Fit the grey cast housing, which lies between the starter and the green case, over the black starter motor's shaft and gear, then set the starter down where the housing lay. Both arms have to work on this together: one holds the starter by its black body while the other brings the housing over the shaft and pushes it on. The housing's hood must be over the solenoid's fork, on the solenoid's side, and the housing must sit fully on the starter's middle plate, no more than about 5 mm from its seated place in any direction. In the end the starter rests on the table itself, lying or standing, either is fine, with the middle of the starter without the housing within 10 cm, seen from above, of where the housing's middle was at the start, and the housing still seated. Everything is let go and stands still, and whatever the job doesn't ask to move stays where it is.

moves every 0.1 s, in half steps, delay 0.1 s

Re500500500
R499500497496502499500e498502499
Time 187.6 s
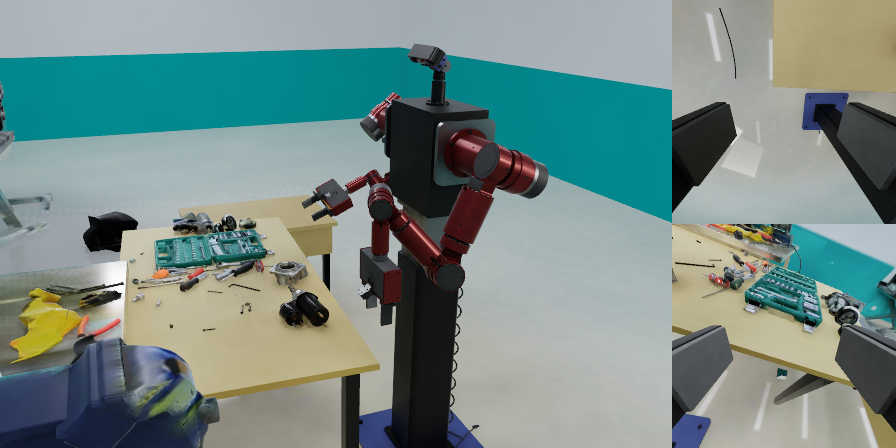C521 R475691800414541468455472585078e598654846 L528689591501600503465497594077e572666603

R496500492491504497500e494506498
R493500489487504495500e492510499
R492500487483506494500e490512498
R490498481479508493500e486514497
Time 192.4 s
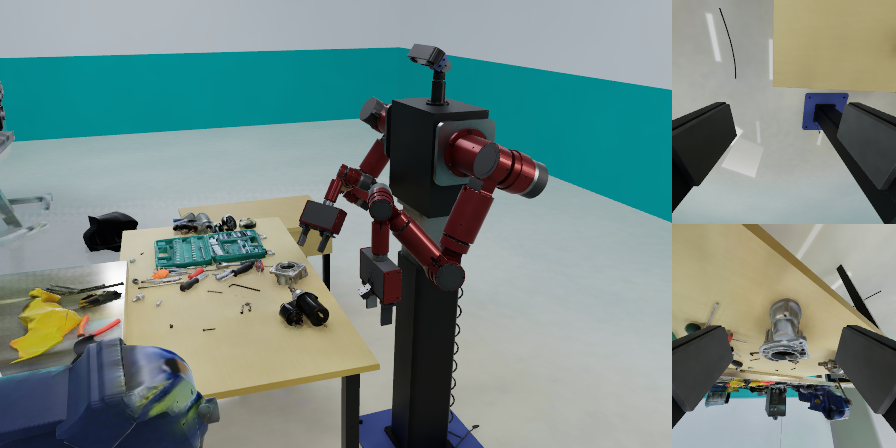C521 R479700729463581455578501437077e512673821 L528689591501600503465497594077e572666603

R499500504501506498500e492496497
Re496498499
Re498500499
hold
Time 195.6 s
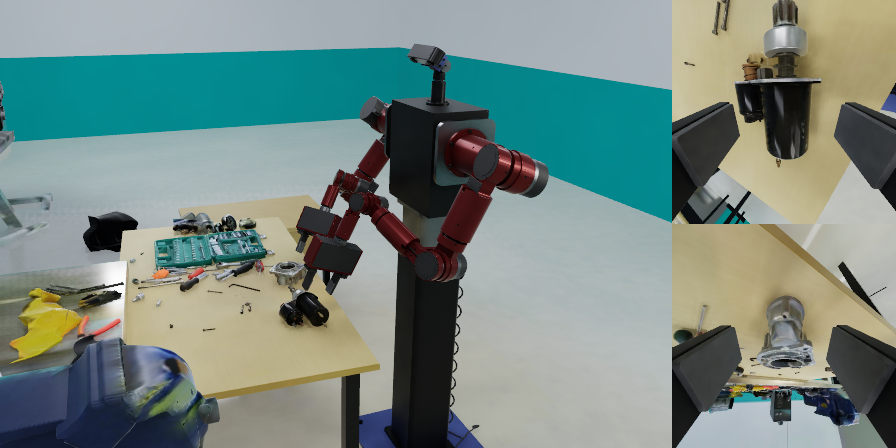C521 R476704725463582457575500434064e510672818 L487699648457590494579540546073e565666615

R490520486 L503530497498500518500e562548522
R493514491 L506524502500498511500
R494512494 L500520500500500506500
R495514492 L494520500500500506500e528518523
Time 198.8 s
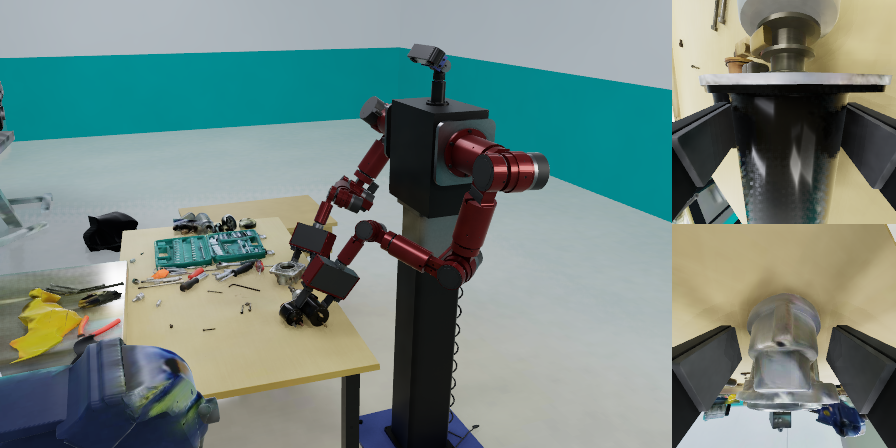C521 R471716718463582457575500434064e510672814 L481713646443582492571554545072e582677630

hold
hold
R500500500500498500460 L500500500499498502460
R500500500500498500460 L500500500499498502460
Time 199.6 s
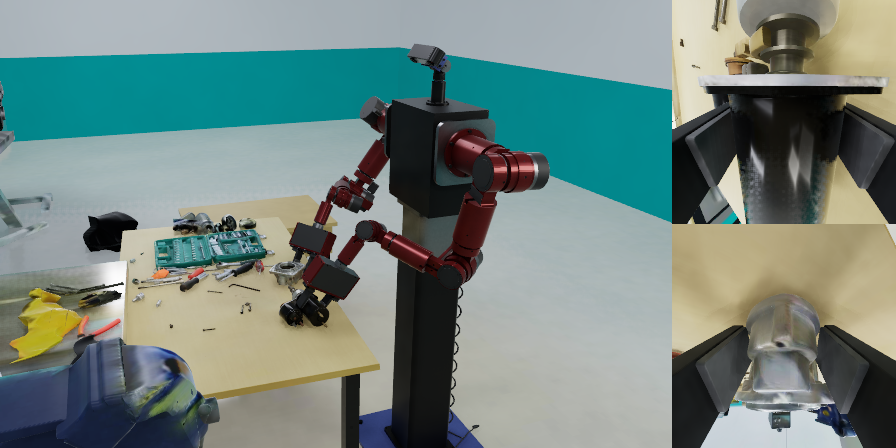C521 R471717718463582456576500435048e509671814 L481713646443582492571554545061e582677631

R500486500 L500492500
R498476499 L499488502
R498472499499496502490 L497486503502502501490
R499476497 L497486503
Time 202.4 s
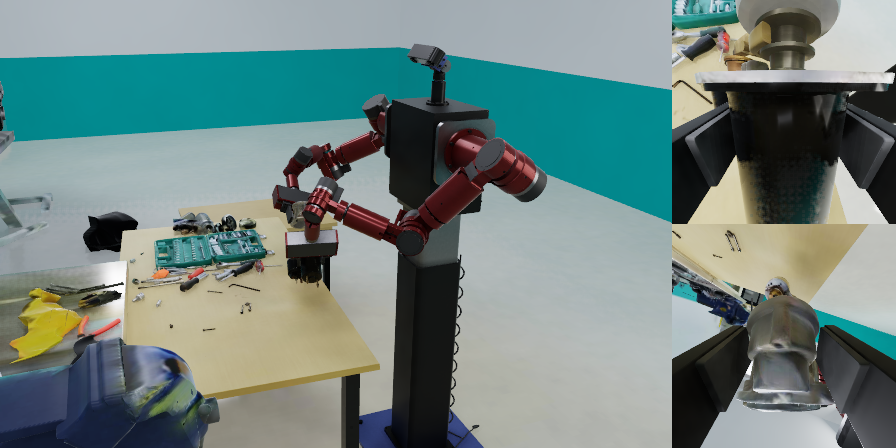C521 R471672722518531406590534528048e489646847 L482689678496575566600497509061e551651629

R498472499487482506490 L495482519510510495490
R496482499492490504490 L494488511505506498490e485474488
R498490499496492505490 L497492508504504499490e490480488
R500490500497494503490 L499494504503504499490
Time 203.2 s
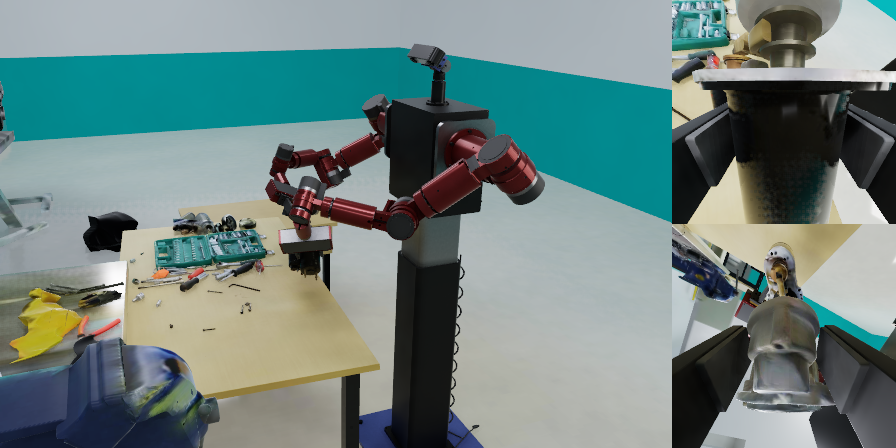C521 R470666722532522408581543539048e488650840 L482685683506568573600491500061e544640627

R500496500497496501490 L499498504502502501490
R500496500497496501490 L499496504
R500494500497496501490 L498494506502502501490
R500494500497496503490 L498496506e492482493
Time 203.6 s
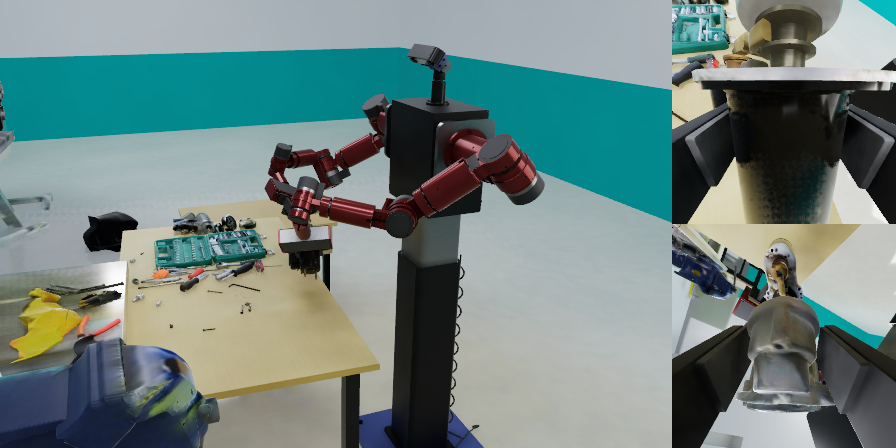C521 R471665722534521409580545540048e488650839 L482685684507567574600491499061e544638627

R498492499497496503490 L499494504503502499490e490478492
R500492500 L497498501e490476498
R500494500497496501490e502508488 L496496505502504501490
R500496500e504510489 L499496504
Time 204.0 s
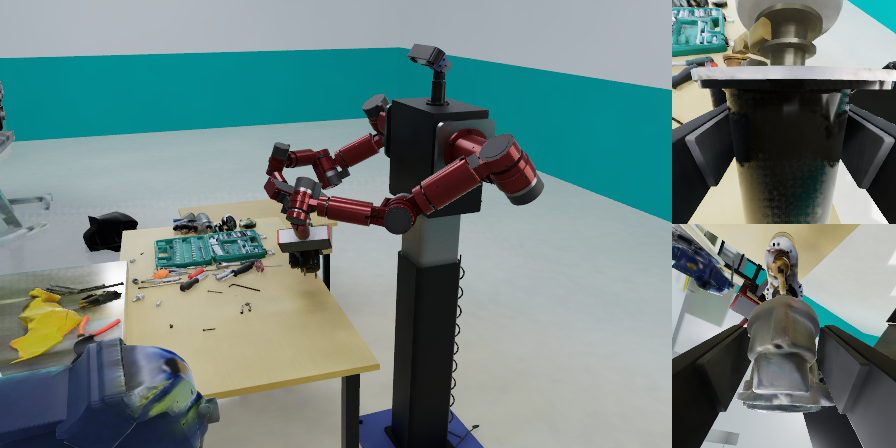C521 R471664722537521409578547542048e487650838 L482684684509565575599489497061e542635626

R501494498497496501490 L499492504503502499490
R500492500497494503490 L498494506
R498494499 L496494505
L499496504e496486501
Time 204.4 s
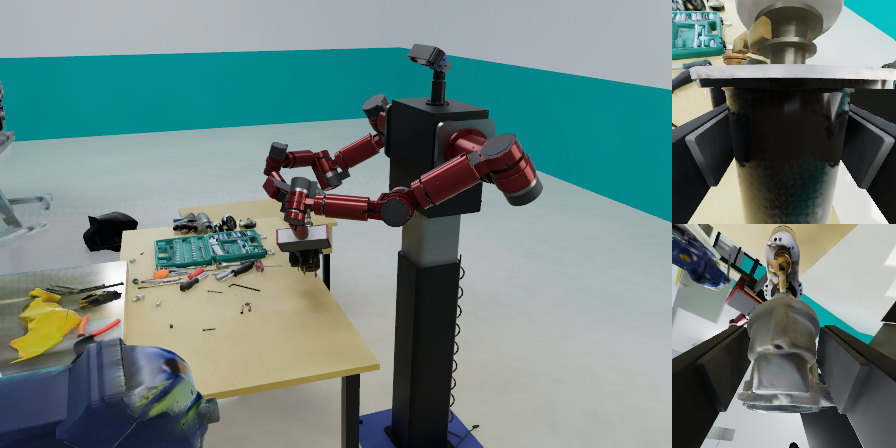C521 R471663722539520410576549544048e487651836 L481683685511564576599488496061e541631627

Le496488499
Le496488501
Le495486502
Le495486502
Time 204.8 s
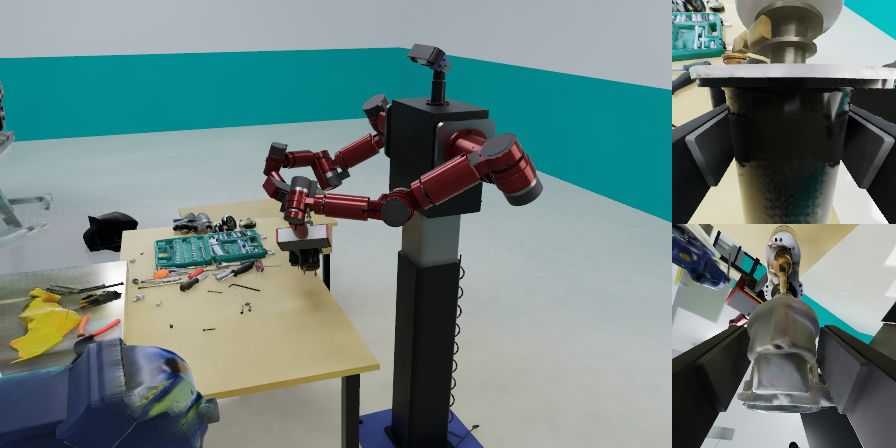C521 R470663722539519410576549544048e487651835 L481683685511564576599489496061e541631626

Le495486502
R500504494 Le496486501
R501508485499500497490 Le496486501
R501514479 Le496486501
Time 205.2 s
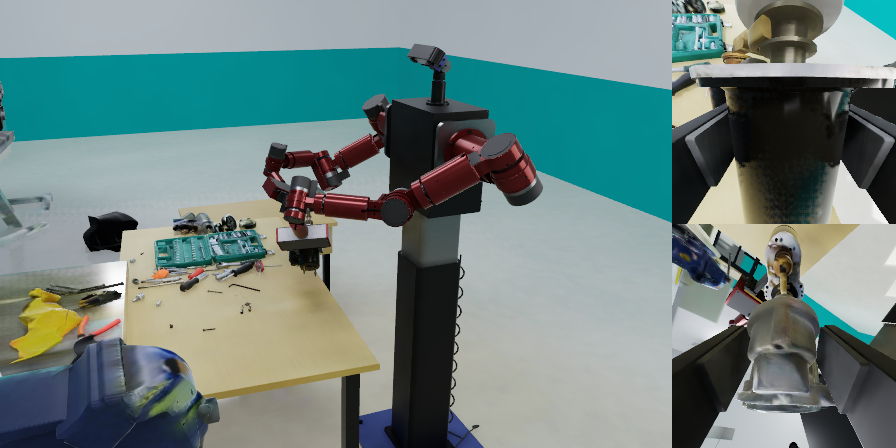C521 R470663721539519410576549543048e487651834 L481683686511564576599489495061e540631626

R502516477 Le495486502
R502518477 Le495486502
R500510487 Le495486502
R501510485501498498490 Le495486502
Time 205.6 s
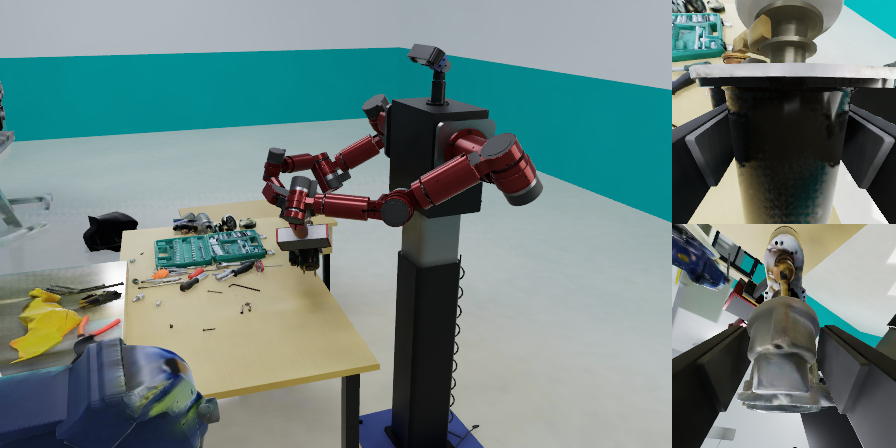C521 R470666717540518410576548543048e487652830 L481683686510564576599489496061e541631626

R500516481 Le495486502
R502516477e506514470 Le495486502
R503510486e507514481 Le495486502
R504510484 Le495486502
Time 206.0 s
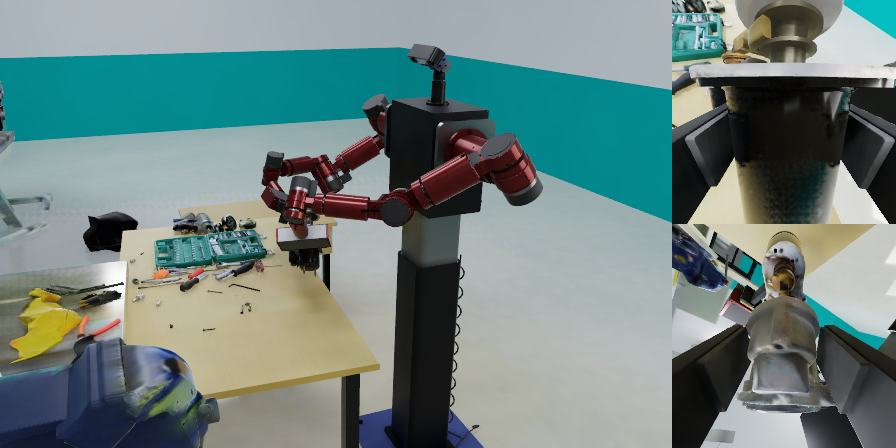C521 R470669714540519410576548544048e487653826 L481683686510564576599489496061e541631626

R500516481 Le495486502
R504518478 Le495486502
R503510486 Le495486502
R501510485 Le495486502
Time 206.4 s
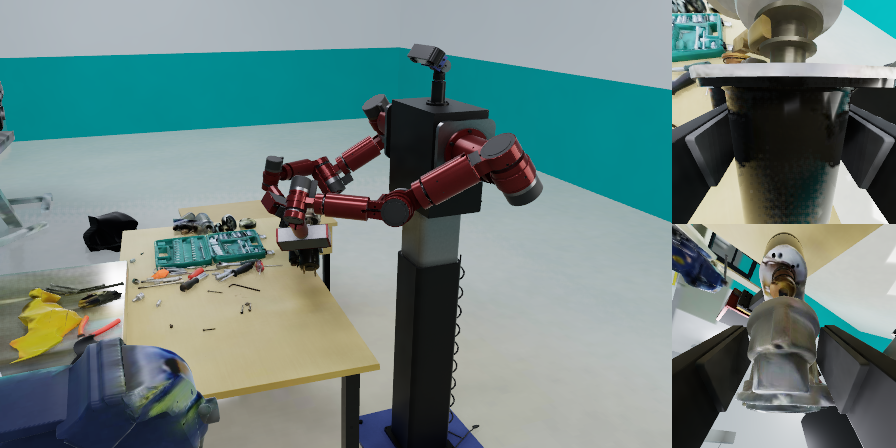C521 R471672710540518410576548544048e488654822 L481683686510564576599489496061e541631626

R500516481 Le495486502
R503518480 Le496486501
R503512486 Le496486501
R502510488 Le495486502
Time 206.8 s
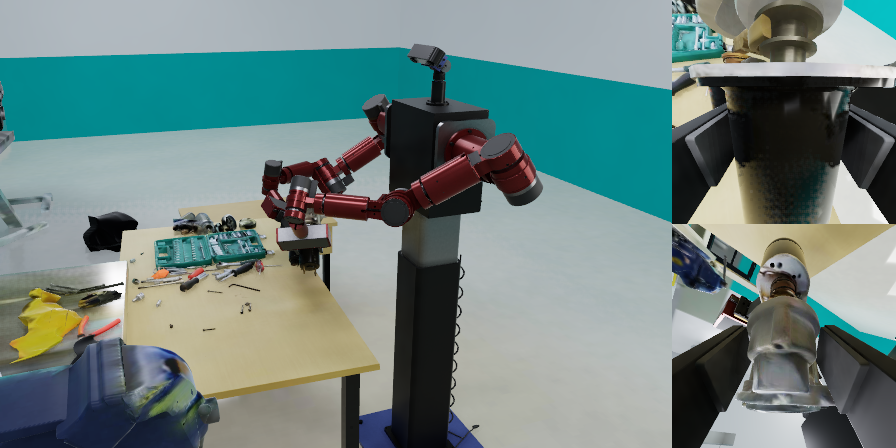C521 R471675707540518410576548544048e488655818 L481683686511564576599489495061e540631626

R501512485 Le495486502
R501512485 Le495486502
R500510487 Le495486502
R502508488 Le495486502
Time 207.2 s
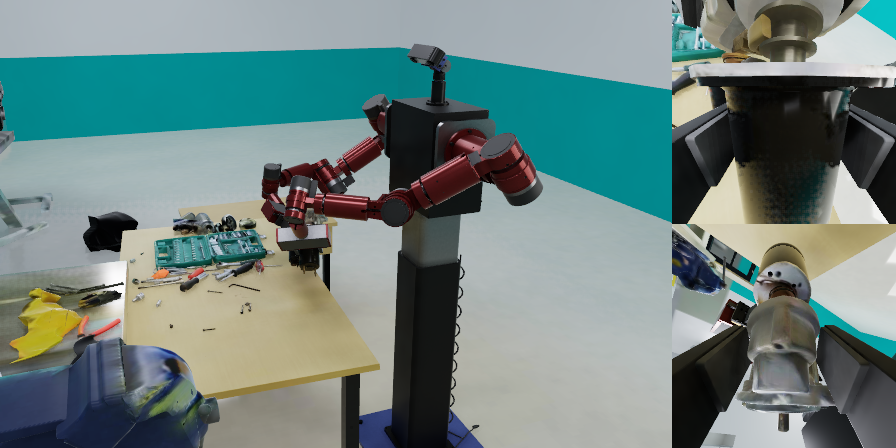C521 R471678704540518410576548544048e488655815 L481683686510564576599489496061e540631626

R502508488e508508484 Le495486502
R502508490e508508484 Le495486502
R502506490 Le495486502
R501506492 Le495486502
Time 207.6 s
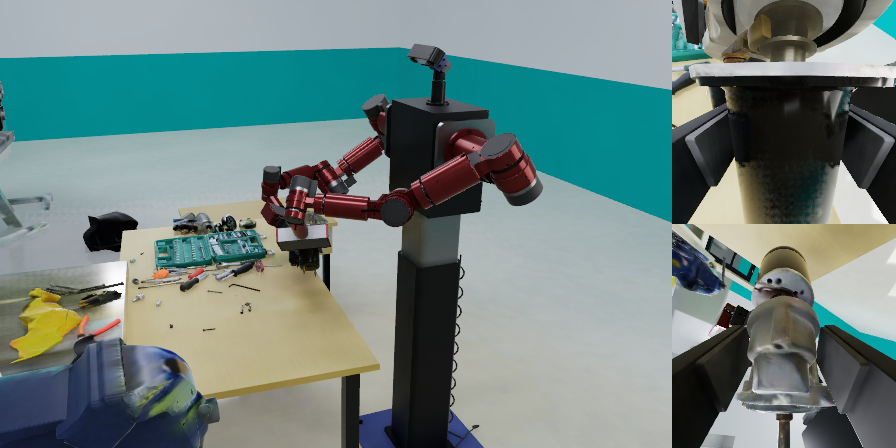C521 R471679702540518410576548544048e489656812 L481683686510564576599489496061e540631626

R501504492 Le495486502
R502506494 Le495486502
R502506494 Le495486502
R499504496 Le495486502
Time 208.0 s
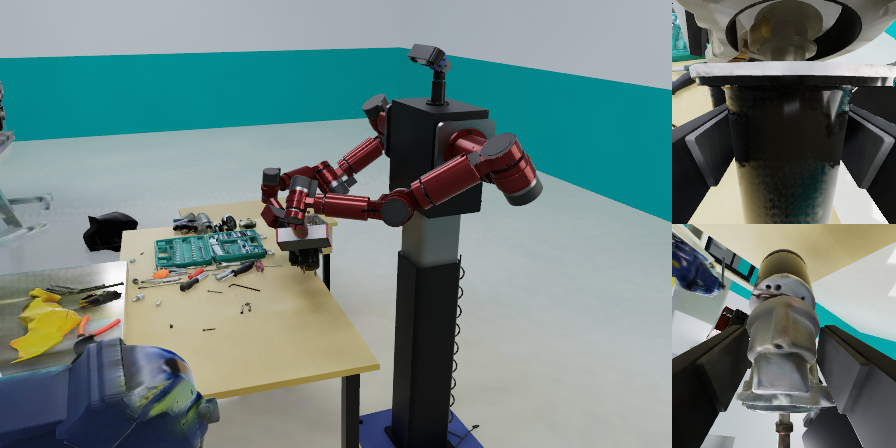C521 R471680700540518410576548544048e489656810 L481683686510564576599489496061e541631626

R499504496 Le495486502
R501502496 Le495486502
R501502496 Le495486502
R501504496 Le495486502
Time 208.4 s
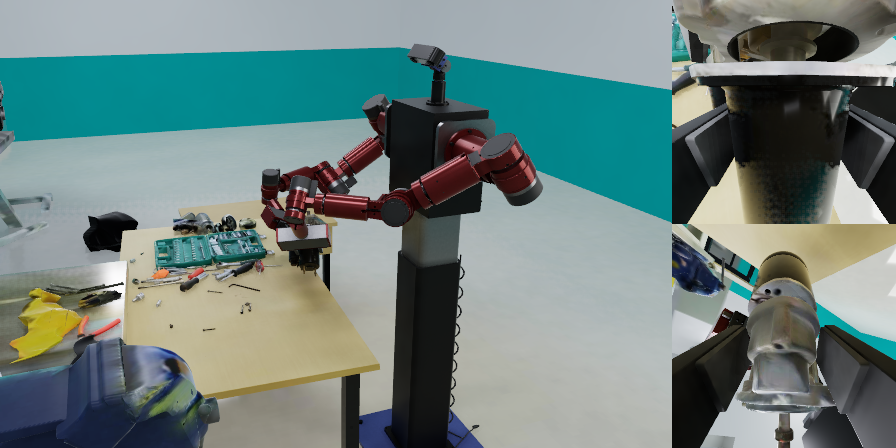C521 R471681699540518410576548544048e490656808 L481683686510564576599489496061e540631626

R501504496 Le495486502
R499502496 Le496486501
R499502496 Le496486501
R501502496 Le495486502
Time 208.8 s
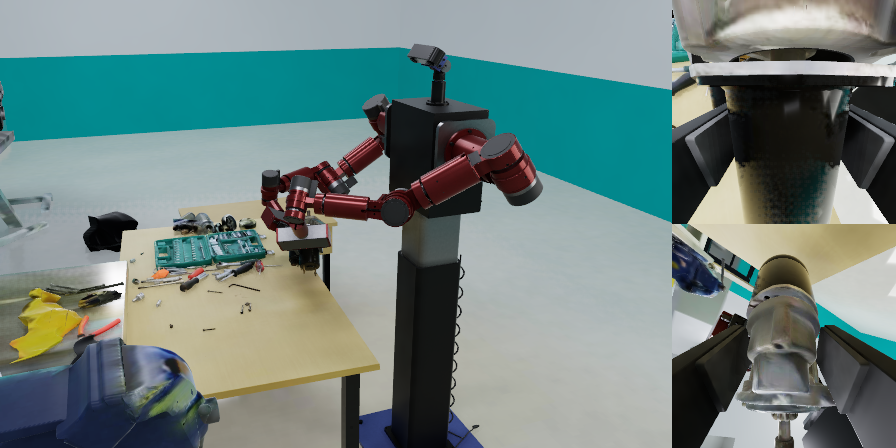C521 R471682699540519410576548544048e490655807 L481683686511564576599489495061e540631626

R501504496 Le495486502
R499504496 Le495486502
R499502496 Le495486502
Le495486502
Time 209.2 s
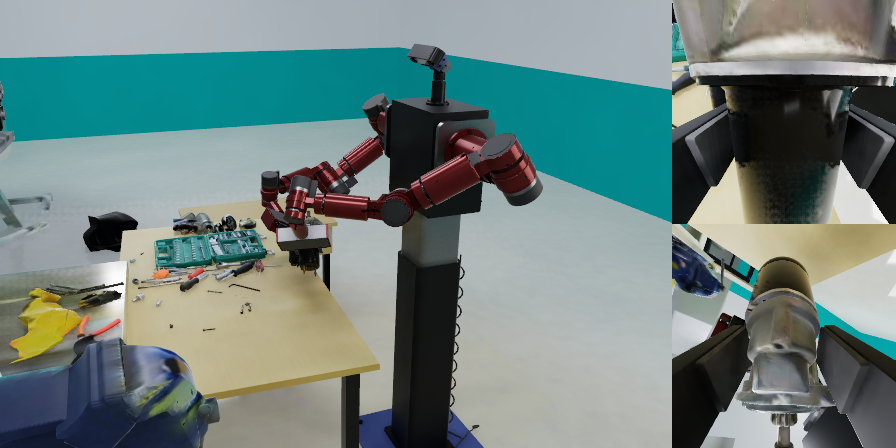C521 R471683698540518410576548544048e490655806 L481683686510564576599489496061e540631626

Le495486502
Le495486502
Le495486502
Le495486502
R500502500500500500519 Le496486501
R500502500500500500519 Le496486501
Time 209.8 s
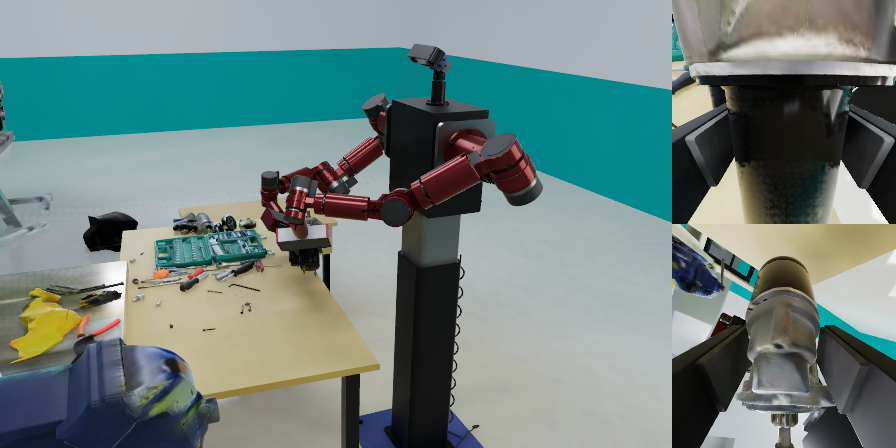C521 R471683698540518410576548544050e490655806 L481683686510564576599489496061e541631626

R500500500500500500514 Le495486502
Le497486503
Le495486502
Le495486502
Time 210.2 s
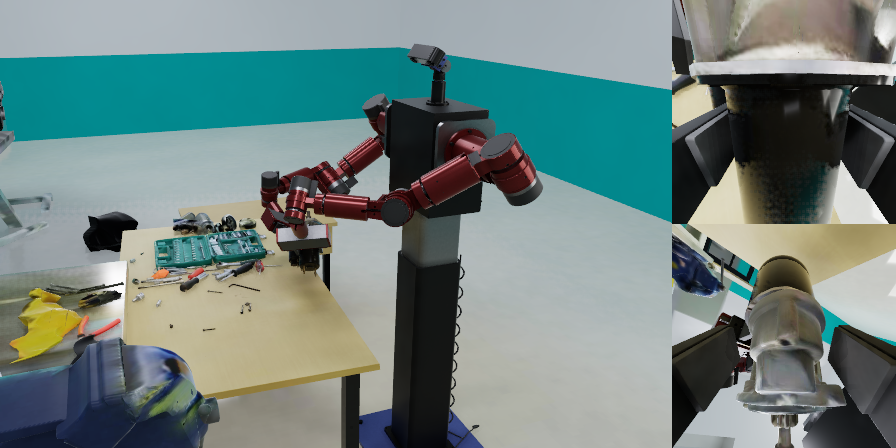C521 R471683698540518410576548544067e490655806 L481683686510564576599489496061e540631626

R497498509 Le495486502
R494496517 Le496486501
R488496521 Le496486501
R486494522 Le496486501
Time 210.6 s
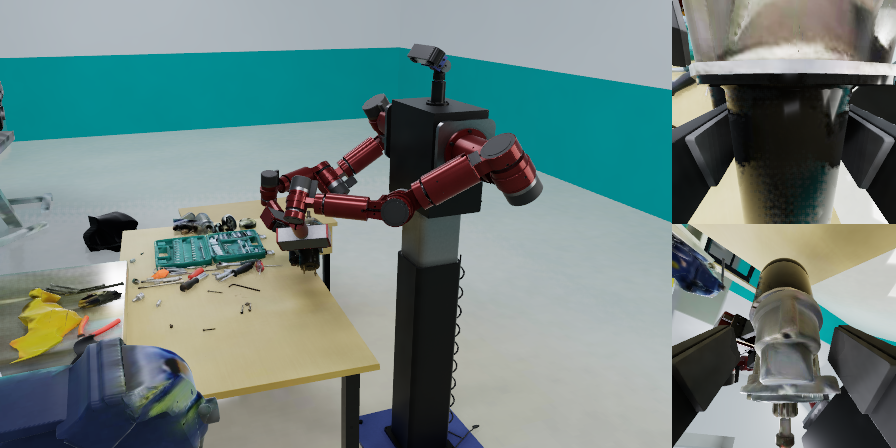C521 R470682700541518410576548544067e489655808 L481683686511564576599489495061e540631626

R484492522 Le495486502
R483492524 Le495486502
R488494515 Le495486502
R487492512 L498502499e497488503
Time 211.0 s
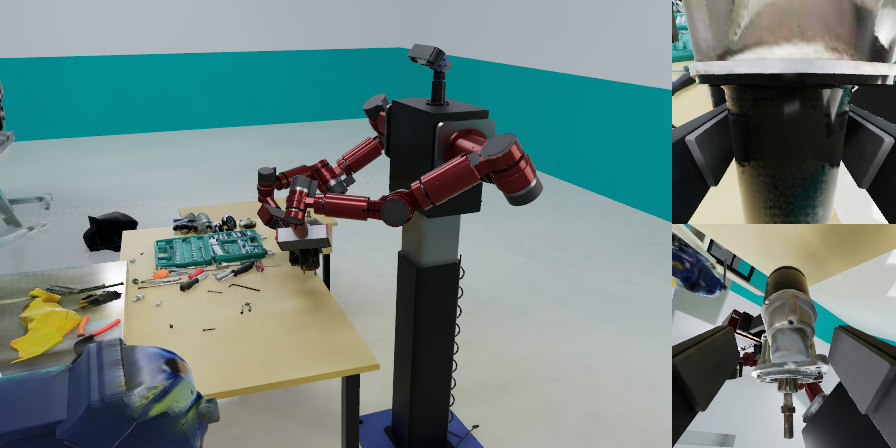C521 R468681704541518410576548544067e488654810 L481683686511564576599489495061e540630626

R484488514 Le497492501
R479486516 L497500501499502502490
R477486515
R478486513 Le503512497
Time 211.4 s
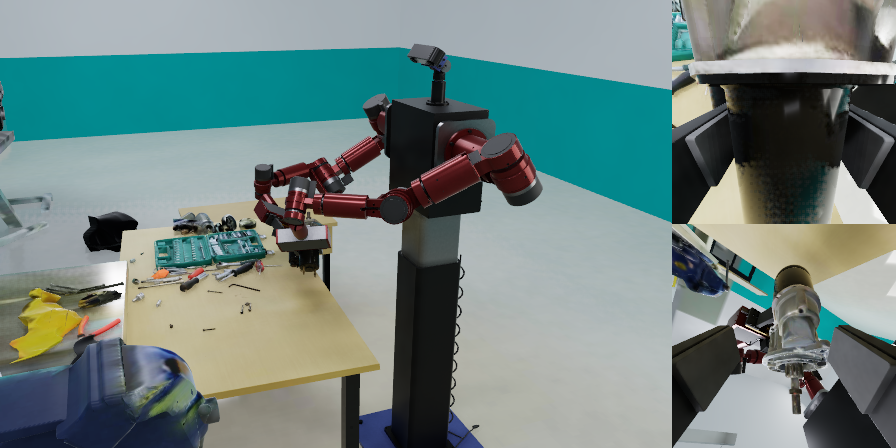C521 R464678707541518410576548544067e487653811 L481684686511564576599490495061e540629626

R480486514 L499500502499498502490e506518496
R488492509 Le506518496
R487490508e500500494 L500508500497500503490
R481486510e497496490 L495508502494500506490
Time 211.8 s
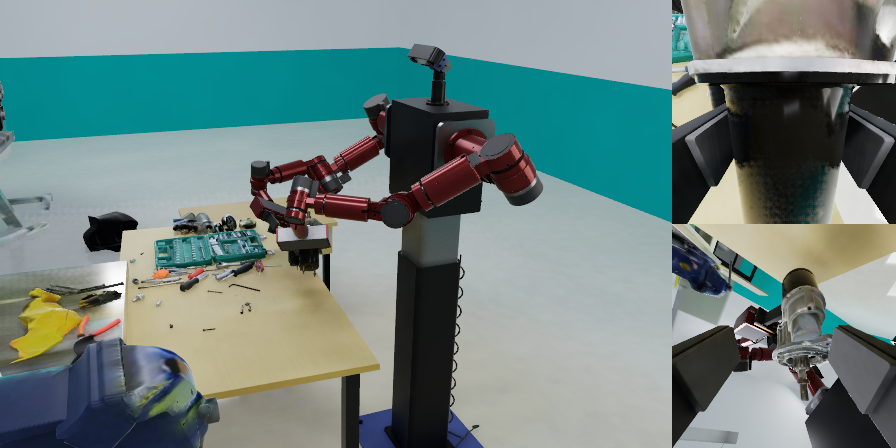C521 R461676710540519410576548544067e485650811 L481684686509565575599491495061e541632625

R478482507 L494508504495500507490
R478484509 L494508504495500507490
R483484507 L495508502496500505490
R488488504 L491514507492498510490
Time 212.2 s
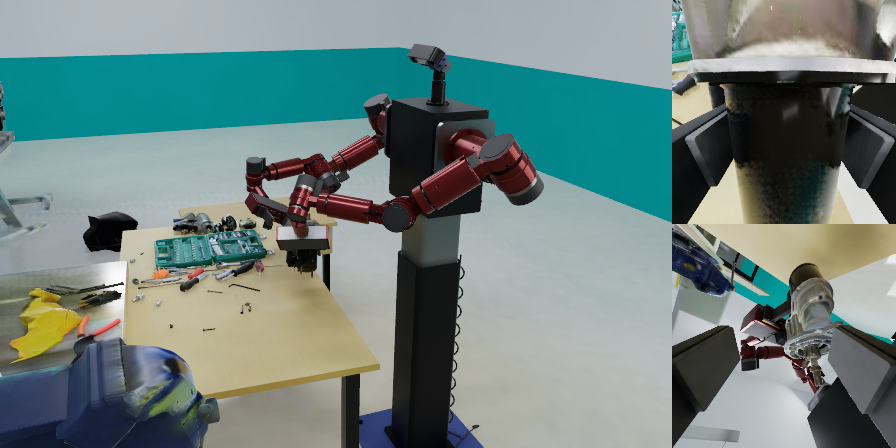C521 R456673712540518410576548544067e484648810 L480685687506568573600496495061e542635626

R490492503 L487520512488498517490
R492496504 L491518512491500514490
R496498501 L490518509491500514490
L487520512488498517490
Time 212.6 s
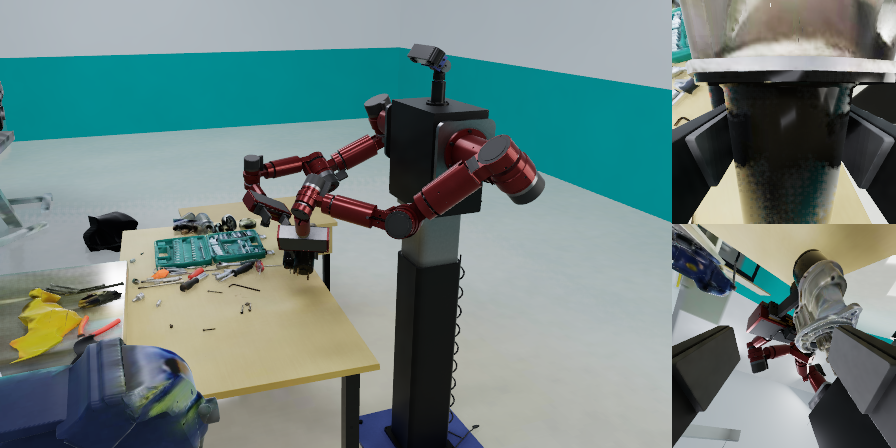C521 R455672713540518410576548544067e483647809 L477689689498574567600506496061e544640627

L491518512491500514490
L490518511491500514490
L485518512488498517490
L490516511491500514490
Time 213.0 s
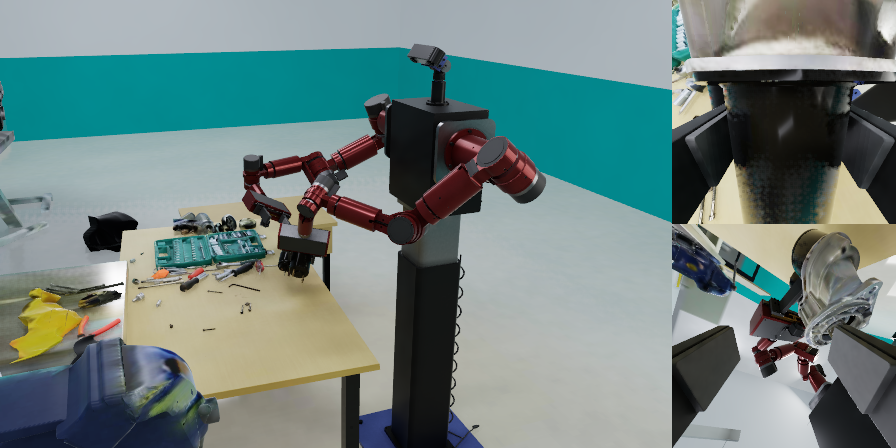C521 R454671713540518410576548544067e482647809 L474693691489579561598518496061e546645628

L491516512490500516490
L487518512487498519490
L490518511489500513490e505510498
L490518511491500514490e503508497
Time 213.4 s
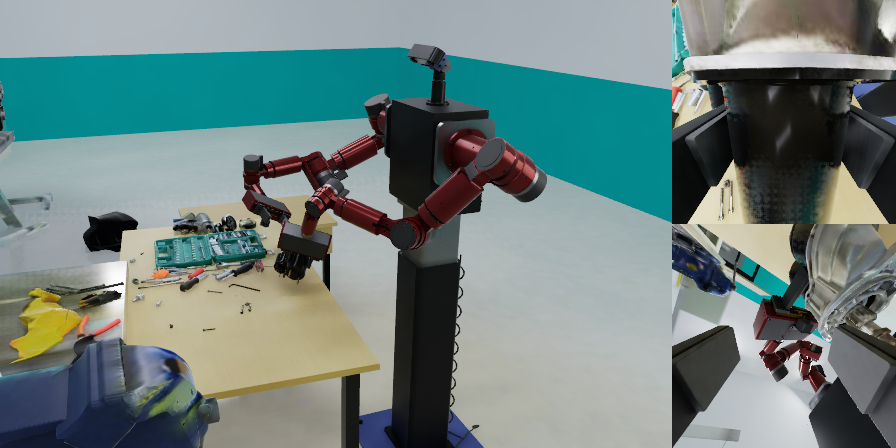C521 R454671712540518410576548544067e482647809 L472697693479581554596529494061e549649630

L485518507488498517490
L490516509489498513490
L490516511490498516490
Re505510498 L486518514489500517490
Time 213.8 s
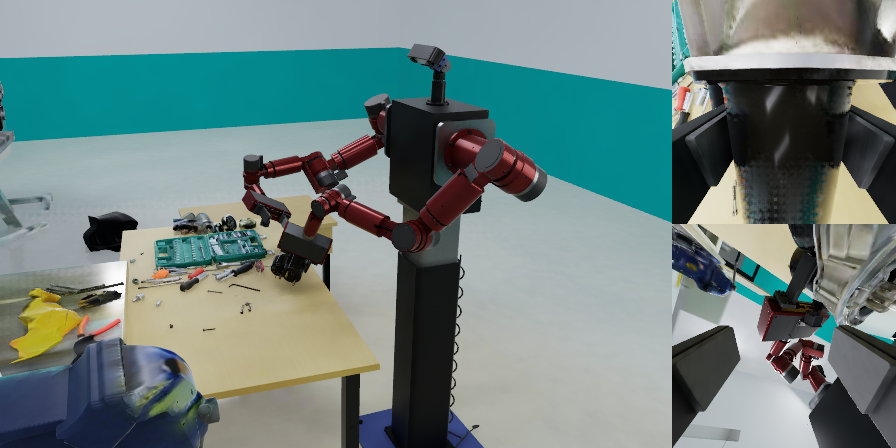C521 R454671712540518410576548544067e482647809 L469700695469583547592539492061e550651631

Re505510498 L491518512491500514490
L491514512491498512490
L491516512491498512490e517518530
L491516512491500512490e518518532
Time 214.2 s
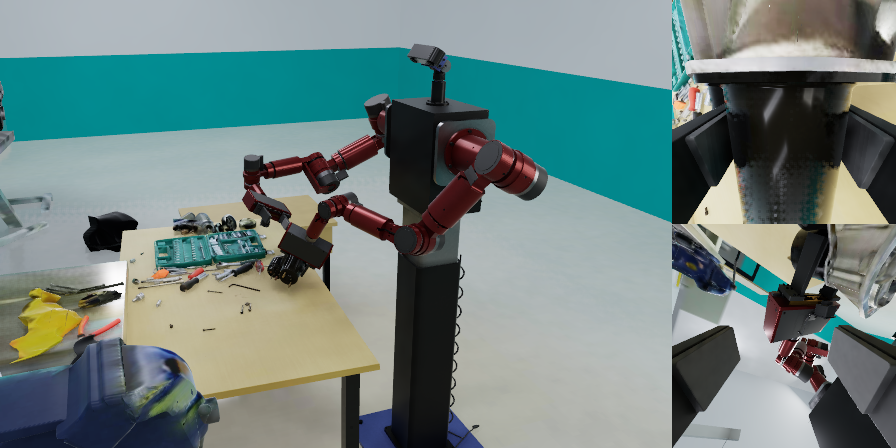C521 R455671712541518410576548544067e483647808 L466704697460582540587548489061e552654633

L496508511497500508490
L497508508499500504490
L497510508497500503490
L498510510497498503490
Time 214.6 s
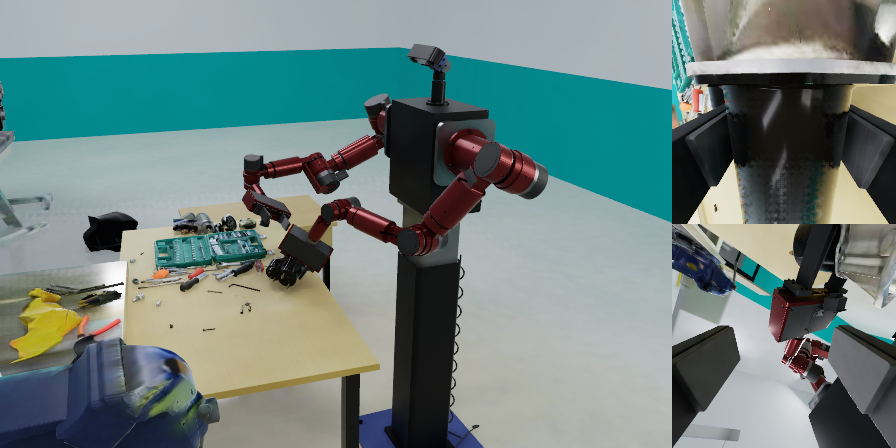C521 R454671712540518410576548544067e483647808 L466707698456582537585552487061e555656637

L498508510499498504490e511510521
L498506506e512510519
L501506509
L499506508
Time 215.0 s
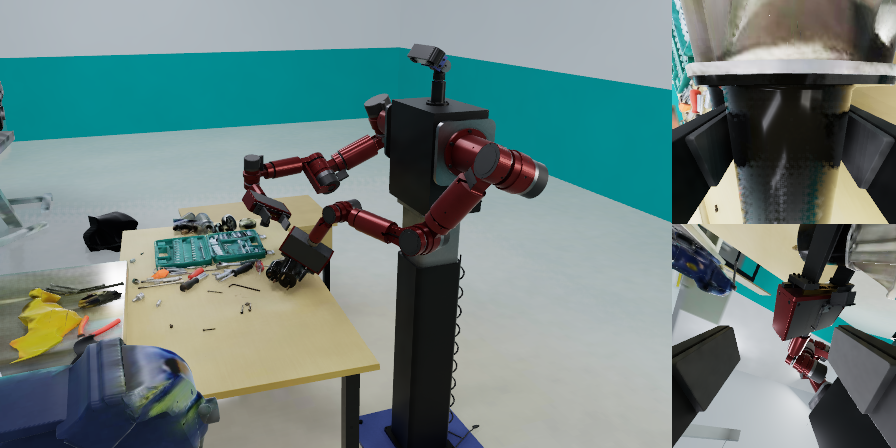C521 R454671712540518410576548544067e483648808 L465709700455581536584553486061e556658640

L500506506
L501506504
L501506504
L498504506
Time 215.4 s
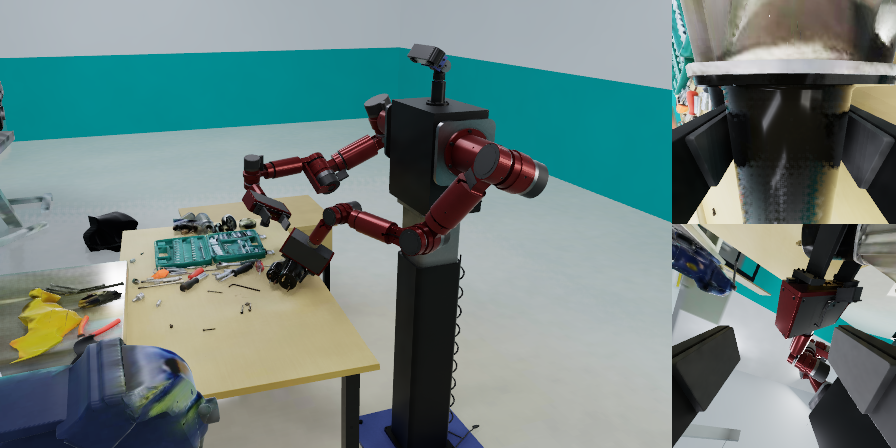C521 R454671712540518410576548544067e483648808 L466711700455581536584553486061e556658641

L498502506
L499502504
hold
L499500504
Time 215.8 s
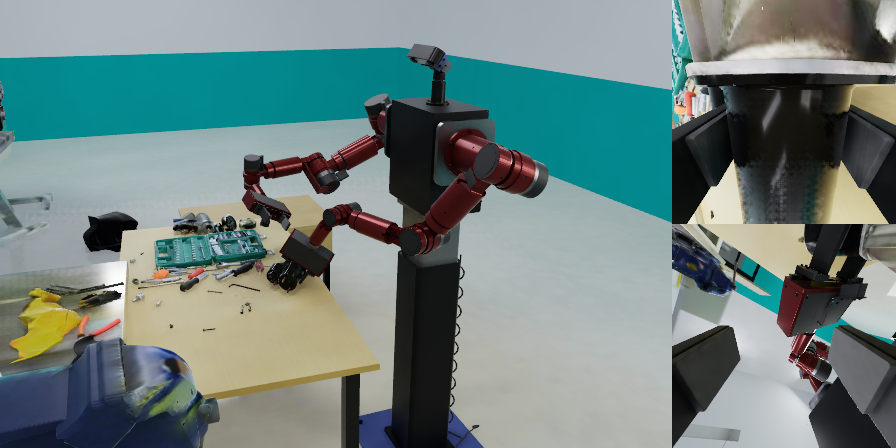C521 R454671712540518410576548544067e483648808 L466712701455581536584553487061e556658641

L499500504
L501502504
Re505508498 L501502504
Re506510496 L499502502
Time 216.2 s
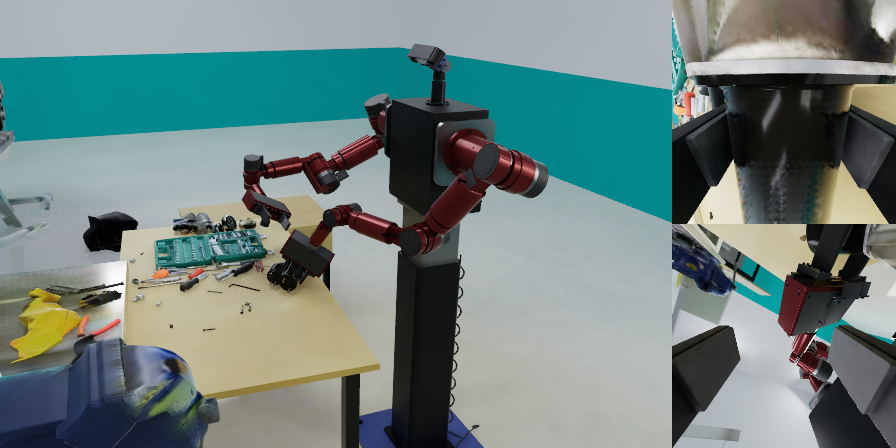C521 R454672713540519410576548544067e483648808 L466712702455581536584553487061e557658642

L499502502
L499502504
L499502504
L499502502
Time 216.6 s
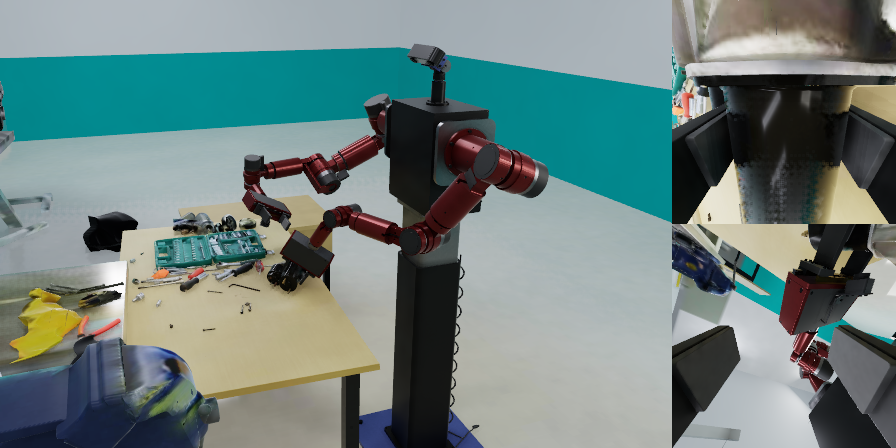C521 R455671712540518410576548544067e484648808 L466713702455581536584553487061e557658642

L499502502
hold
hold
hold
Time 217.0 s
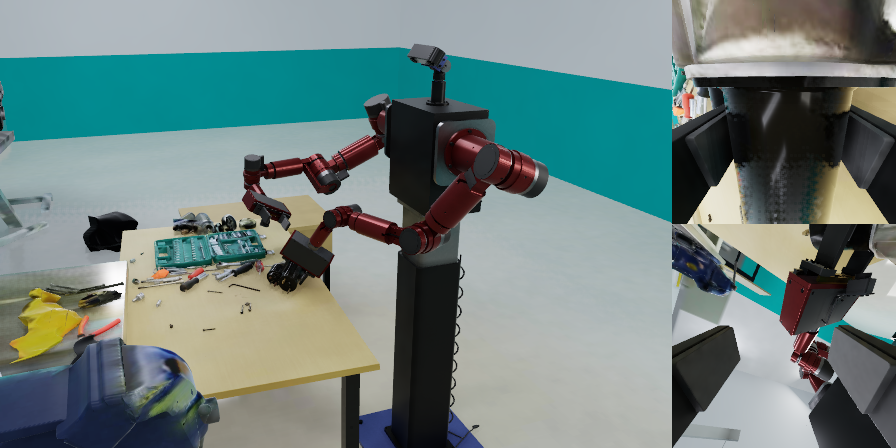C521 R454671712540518410576548544067e484649808 L466713703454581536584553487061e557658642

hold
hold
L500502500500500500514
L500502500500500500511
L500500500500500500508
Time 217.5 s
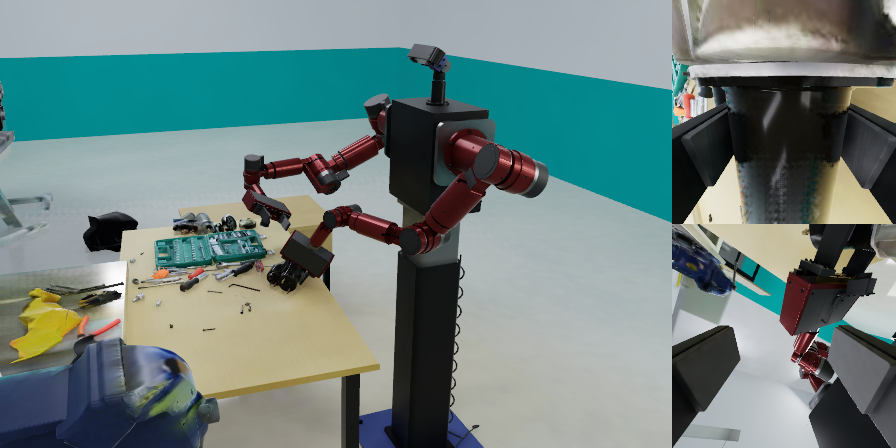C521 R454671712540518410576548544067e484649807 L465713703454581537584553487069e557658642

hold
hold
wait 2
L503496497
L506490496
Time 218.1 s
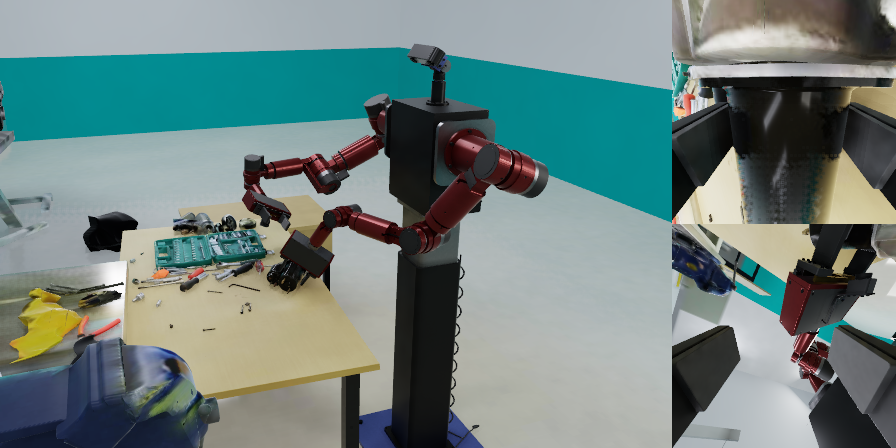C521 R454671712540518410576548544067e484649807 L466713703454581537584553487073e557658642

L512480491
L517472487
L521458484
L522448480
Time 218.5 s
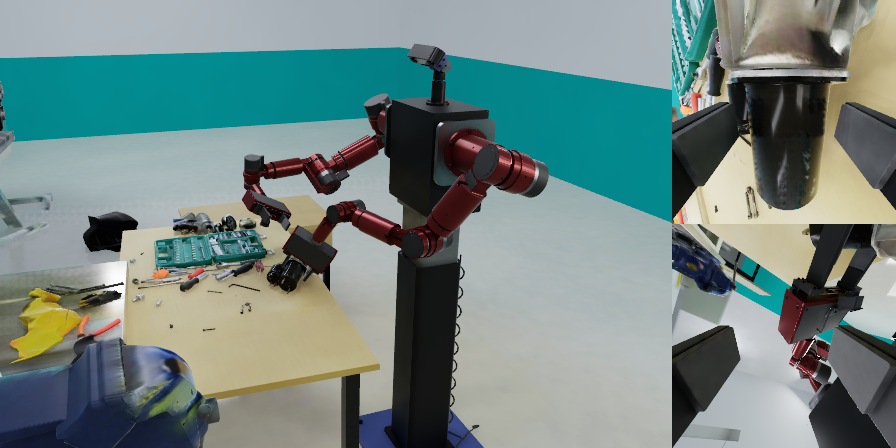C521 R454671712540518410576548544067e484649807 L469707701454581536584553487073e558660640

L521442482e511512498
L519438483e509508505
L513452492
L508468495
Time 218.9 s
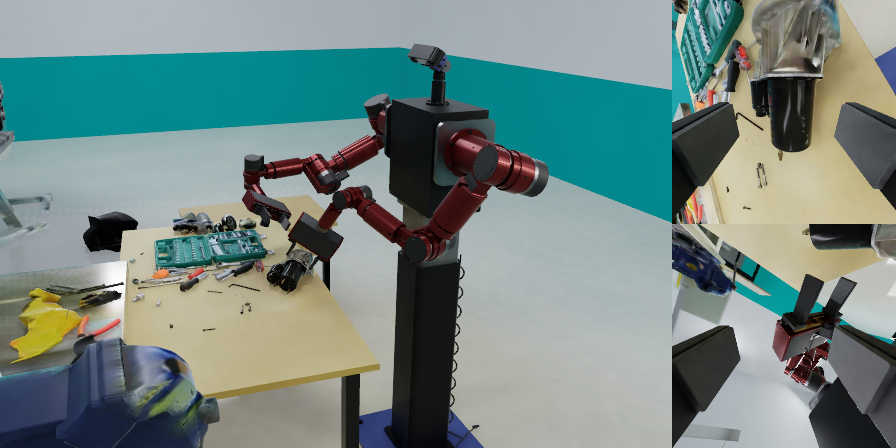C521 R454671712540518410576548544067e484649807 L473695697454581536584553487073e560662639

L503486497
hold
hold
hold
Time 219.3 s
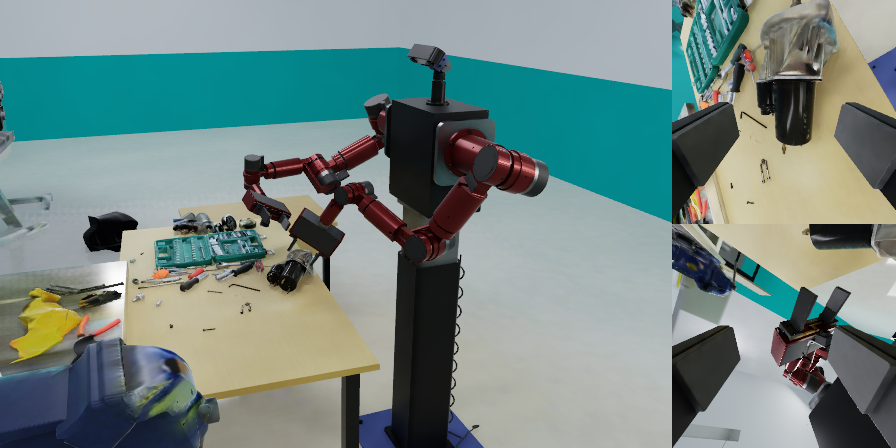C521 R454671712540518410576548544067e484649807 L474693697454581537584553487073e560662639

hold
hold
hold
hold
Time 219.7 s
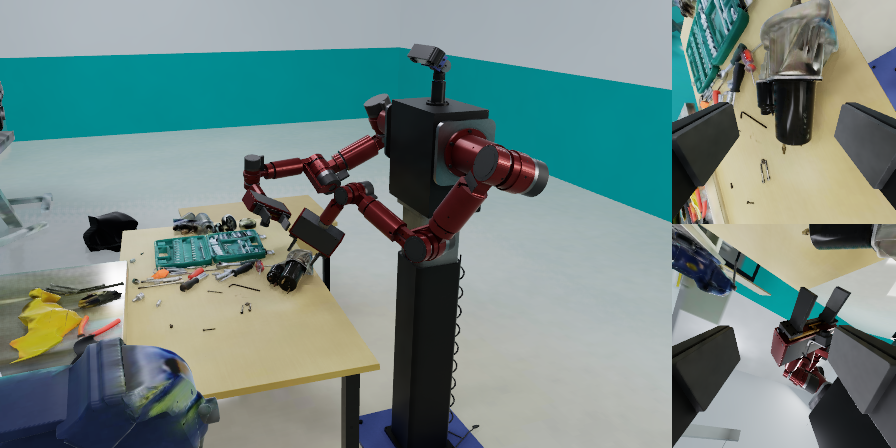C521 R454671712540518410576548544067e484649807 L474693696454581537584553487073e560662639

hold
hold
hold
hold
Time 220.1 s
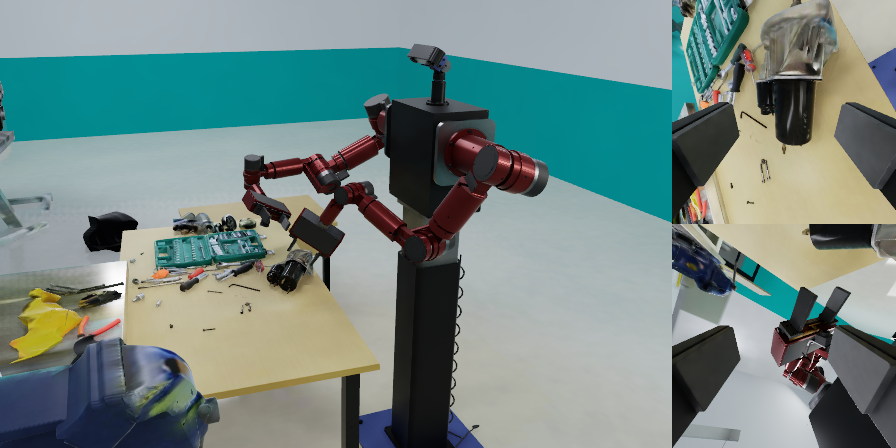C521 R454671712540518410576548544067e484649807 L474693696454581537584553487073e560662639

hold
hold
hold
hold
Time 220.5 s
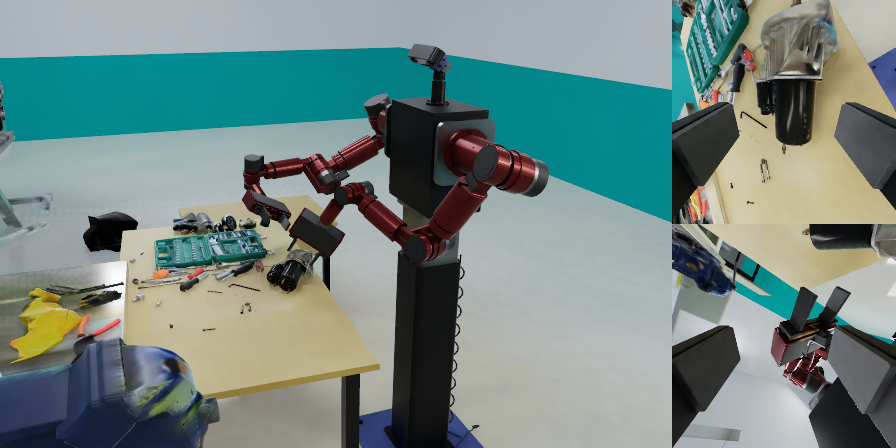C521 R454671712540518410576548544067e484649807 L474693696454581537584553487073e560662639

done
